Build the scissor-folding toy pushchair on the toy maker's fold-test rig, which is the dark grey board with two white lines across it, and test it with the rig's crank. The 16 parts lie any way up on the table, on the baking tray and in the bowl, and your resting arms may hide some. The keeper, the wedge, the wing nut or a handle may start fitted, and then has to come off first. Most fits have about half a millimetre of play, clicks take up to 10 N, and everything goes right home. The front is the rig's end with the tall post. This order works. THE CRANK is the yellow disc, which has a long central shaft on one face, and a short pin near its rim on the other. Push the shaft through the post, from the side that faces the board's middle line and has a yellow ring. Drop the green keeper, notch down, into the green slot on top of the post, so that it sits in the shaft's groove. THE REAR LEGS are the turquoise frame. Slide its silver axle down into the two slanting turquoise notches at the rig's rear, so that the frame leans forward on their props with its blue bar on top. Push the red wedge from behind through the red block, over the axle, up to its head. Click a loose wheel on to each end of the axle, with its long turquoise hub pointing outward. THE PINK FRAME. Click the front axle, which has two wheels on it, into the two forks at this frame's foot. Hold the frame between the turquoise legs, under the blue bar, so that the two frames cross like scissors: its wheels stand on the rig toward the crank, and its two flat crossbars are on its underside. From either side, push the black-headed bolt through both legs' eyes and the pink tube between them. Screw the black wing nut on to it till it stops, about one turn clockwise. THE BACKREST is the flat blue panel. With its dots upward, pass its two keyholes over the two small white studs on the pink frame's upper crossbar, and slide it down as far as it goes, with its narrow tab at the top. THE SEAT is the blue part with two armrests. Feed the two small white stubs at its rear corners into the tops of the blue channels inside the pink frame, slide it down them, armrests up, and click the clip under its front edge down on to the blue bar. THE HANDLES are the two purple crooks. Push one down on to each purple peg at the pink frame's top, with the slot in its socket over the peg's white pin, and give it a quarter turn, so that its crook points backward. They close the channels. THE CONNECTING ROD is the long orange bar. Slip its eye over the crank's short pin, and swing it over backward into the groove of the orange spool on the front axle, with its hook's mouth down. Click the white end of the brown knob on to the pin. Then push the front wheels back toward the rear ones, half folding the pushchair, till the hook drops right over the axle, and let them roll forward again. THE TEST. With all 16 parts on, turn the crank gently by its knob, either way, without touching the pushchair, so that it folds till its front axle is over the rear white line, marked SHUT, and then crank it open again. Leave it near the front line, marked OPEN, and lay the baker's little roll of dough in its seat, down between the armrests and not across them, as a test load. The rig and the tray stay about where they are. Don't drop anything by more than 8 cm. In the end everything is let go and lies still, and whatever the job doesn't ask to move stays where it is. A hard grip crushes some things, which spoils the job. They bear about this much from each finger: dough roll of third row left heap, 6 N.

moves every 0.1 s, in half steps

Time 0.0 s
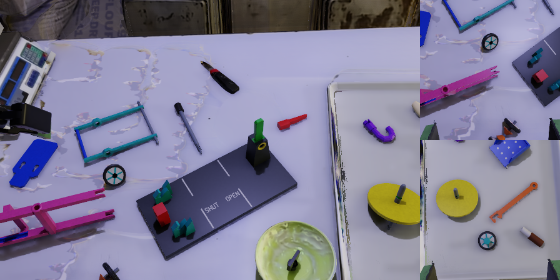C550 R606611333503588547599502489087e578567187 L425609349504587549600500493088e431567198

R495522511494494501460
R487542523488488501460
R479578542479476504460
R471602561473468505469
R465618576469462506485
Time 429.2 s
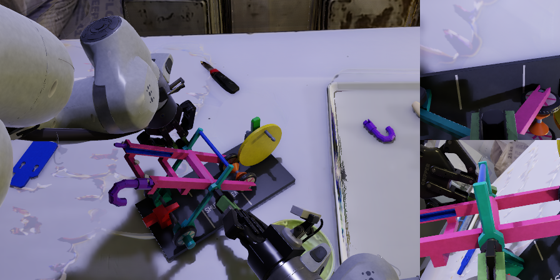C550 R493676358444503583550581531006e643644298 L471678393520597511582477553019e438547292

R500506502496500516493 L502500500505498495490
R500506502501500506493 L502500500505498495490
R500506502 L502500500504498496490
R500504502
R500504502
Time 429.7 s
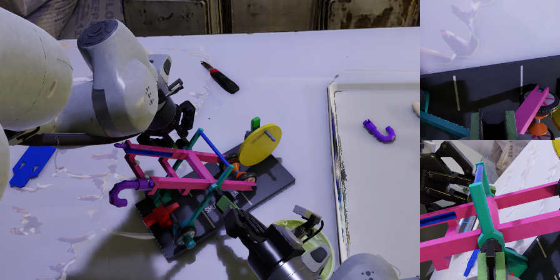C550 R493677358444503583547583529006e643644298 L471678393522597513581475552019e438547291

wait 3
R502502496
R505502491
R507502489e499472512
R507500489e499472512
R507500489
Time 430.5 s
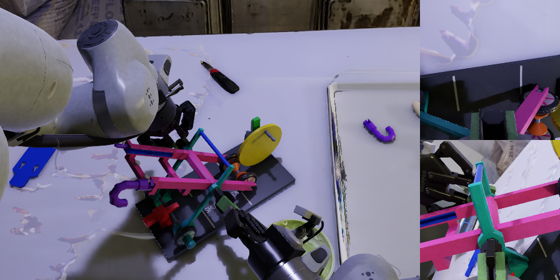C550 R493677358444502583546584529006e643645298 L471678393522597514581474552019e438547291

R507500489
R507500489
R507500489
R505500491
R505500491
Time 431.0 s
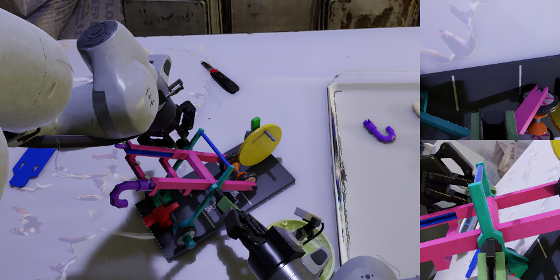C550 R493677357445501583546584530006e643644299 L471678393522597514581474552019e438547291

R505498491
R505498491
R505498491
R503498492 L496502502
R503498492 L496502502
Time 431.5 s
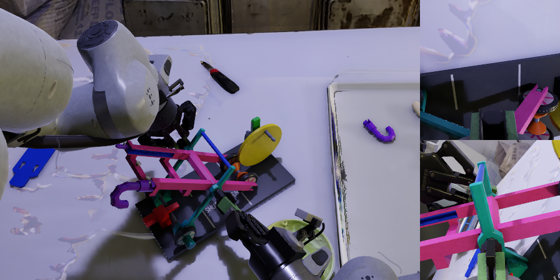C550 R493677357444500583547583531006e643641300 L472678393522597514581474552019e438547291

R503498492 L496502502
R503498492 L496502502
R503498492 L496502502
R503498492 L496502502
R503498492 L496502502
R503498492 L496502502
R503498492 L496502502
R503498492 L496502502
R503498492 L496502502
R502498496 L496502502
R500498500 L496502502
R500498500498500500524 L496502502
R500498500498500500524e498494504 L496502502
R500498500498500500524e498494504 L496502502
R503496506500502500512
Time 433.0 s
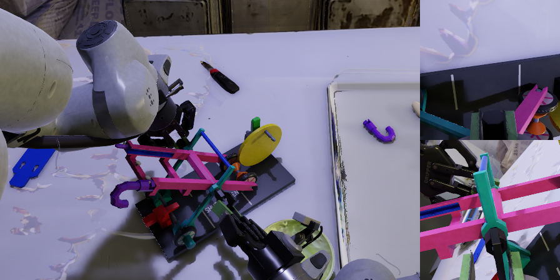C550 R491678355443501582546583532030e642640301 L471678393522596514581474553019e438547291

R510496517
R514494522500506502500
R514494520500506502500
R510494517
R508496515
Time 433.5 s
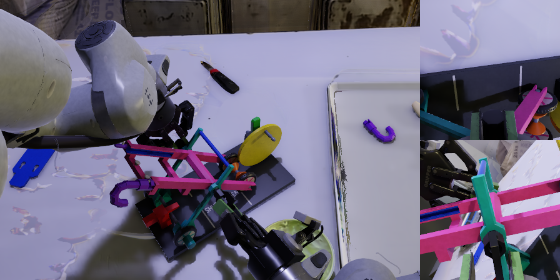C550 R492677356444500583546583532030e642639301 L471678393522596514580474553019e438547291

R507498511
R505500509
R509502491
R515502474
R521500458
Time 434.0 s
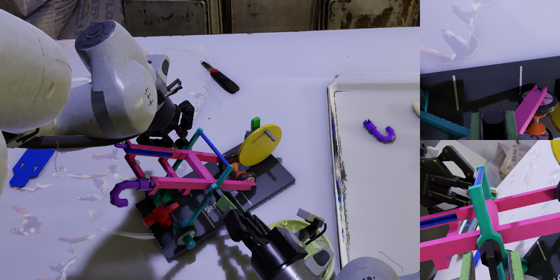C550 R494677357445500583547583531030e643639300 L471678393522596514580474553019e438547291

R529498445
R526494451 L502500500500502500514
R520492464 L502500500500502500513
R513492475 L502500500500502500513
R506492483 L502500502500502500508
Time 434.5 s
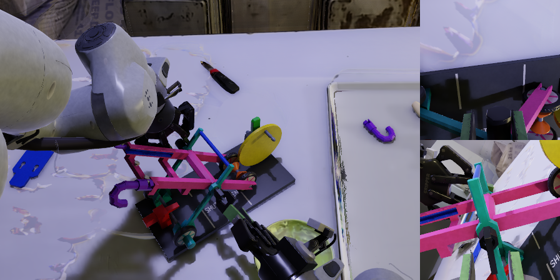C550 R497677352445502584546584528030e646639296 L470679391522597513580474554032e438547291

R502492484 L505494509
R500492484 L505490513
R502494486 L505490513
R503496490 L503490512
R502498496 L503492512
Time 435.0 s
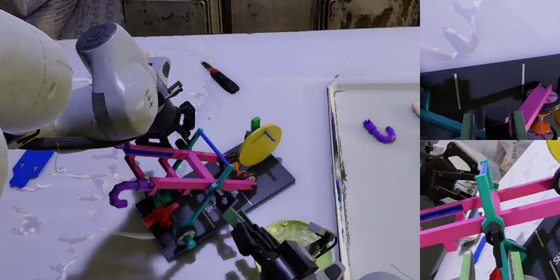C550 R497676350444500583546583531030e647638296 L471678392522597513581474553032e438547291

L501494508
L502498504
R500500502522500466500
R500500500544500433500
R498502500561500407500e453382571 L498502498495500505500
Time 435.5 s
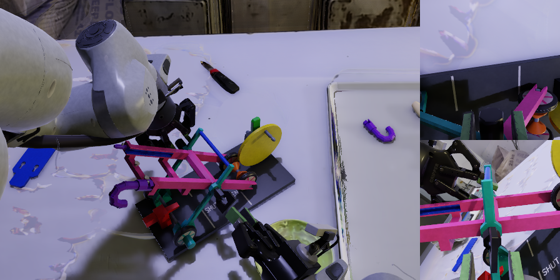C550 R499676351446499584560569539030e646635298 L471678393522597514581474552032e438547291

R491504495567498393500e436358583 L498502498491500511500
R485506494570496385500 L500502500488498517500
R483506494570494381500 L502502502488496519500
R484502498572494382500 L504502504487496521500
R488502503572496382500e420376547 L504504504486494520500
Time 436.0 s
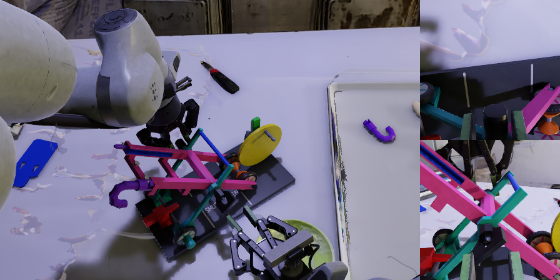C550 R499676350446499584584502554030e637616309 L470677392513599508584484552032e439547292

R490502503572498382500e425392537 L502504504486494520500
R491504505570498383500 L501504506486494520500
R491506505570500383500 L501506506487494521500
R489506505570500383500e425418521 L501506506487494523500
R487504505572500384500e423424517 L503506506490494517500
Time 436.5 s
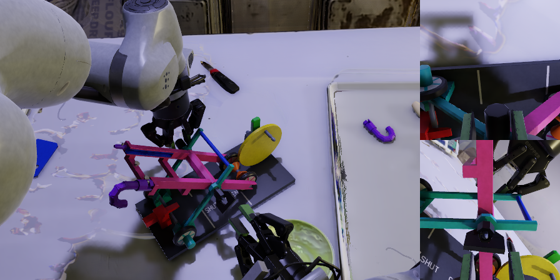C550 R499676350445499583550419532030e625598314 L470677392499600499585501553032e441549295

R487506505572500384500 L503504506495494509500
R491510505572502384500 L503504506497496506500
R491512505572502384500e428442510 L498504504
R489510505572500384500e431446506
R491510507572500384500
